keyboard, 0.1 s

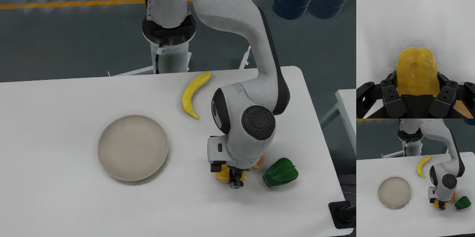R 166 833 260, 1 100 0, 2 0 100, 58. Camera 859, 1 88 47, 100 -1 0

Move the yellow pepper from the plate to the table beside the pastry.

> d1 x33
